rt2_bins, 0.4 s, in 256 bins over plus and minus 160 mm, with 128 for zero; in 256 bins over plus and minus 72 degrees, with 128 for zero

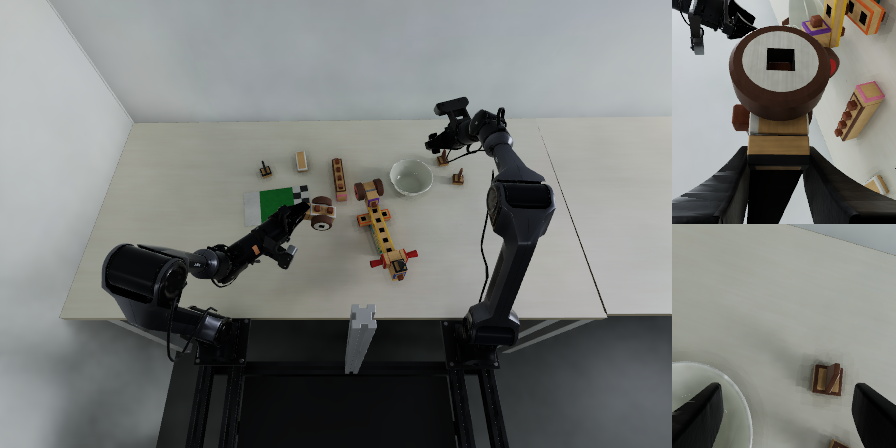R 544 -279 140, 53 18 -83, 33 -95 1, 75. L 273 110 189, 71 -68 -18, 2 28 -96, 31. Camera -170 16 934, 48 1 -88, 2 -100 0

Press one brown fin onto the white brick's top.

0 132 107 91 128 134 120 64 128 128 128 128 128 128 255
